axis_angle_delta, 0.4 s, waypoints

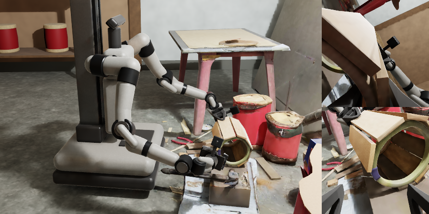R 518 -185 236, 27 96 -8, 93 -28 -22, 69. L 562 106 266, 18 -98 8, -42 0 91, 25. Base. Camera 441 -1592 957, -11 93 -34, 99 12 0

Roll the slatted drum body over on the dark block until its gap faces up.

right position: 0.0 0.0 0.0; gripper: 6.8
left position: -0.1 -0.6 -0.3; rotation: -0.03 0.73 -0.68 0.5; gripper: 5.4
base: 0.0 0.0 -0.1
